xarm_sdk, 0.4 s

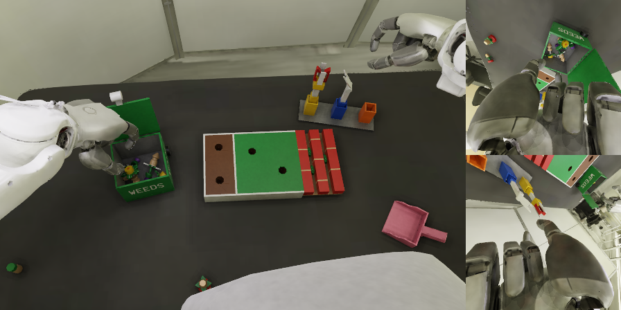R 657 -232 228, 19 46 -87, -94 33 -3, 28, tips -49 -72 197, -46 -107 197, -28 -73 100, -8 -77 94, 10 -85 84. L 486 273 161, -2 -2 -100, 97 -26 -2, 35, tips -51 70 195, -49 114 193, -28 77 99, -7 79 94, 11 86 83. Camera 174 71 766, 45 -2 -89, -4 -100 0
right.set_servo_cartesian([656.7, -231.9, 228.0, -178.1, 29.5, -108.2])
right.set_gripper_position(247)
right.move_thumb(-49.4, -72.2, 197.2)
right.move_index(-45.9, -106.6, 196.9)
right.move_middle(-28.3, -73.3, 99.7)
right.move_ring(-8.3, -77.2, 94.0)
right.move_little(10.2, -84.5, 83.9)
left.set_servo_cartesian([486.3, 272.7, 160.7, -179.1, 1.4, 75.0])
left.set_gripper_position(314)
left.move_thumb(-51.4, 70.4, 195.4)
left.move_index(-49.3, 114.4, 193.5)
left.move_middle(-28.2, 76.7, 99.2)
left.move_ring(-7.5, 79.2, 93.9)
left.move_little(11.1, 85.5, 83.4)

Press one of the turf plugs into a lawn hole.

right.set_servo_cartesian([657.0, -231.8, 228.2, -178.0, 29.5, -108.2])
right.set_gripper_position(269)
right.move_thumb(-49.5, -72.3, 197.2)
right.move_index(-45.8, -106.4, 196.8)
right.move_little(10.2, -84.6, 83.9)
left.set_servo_cartesian([453.7, 343.6, 113.5, -178.8, 2.0, 76.7])
left.set_gripper_position(342)
left.move_thumb(-51.3, 70.6, 195.3)
left.move_index(-49.2, 114.1, 193.4)
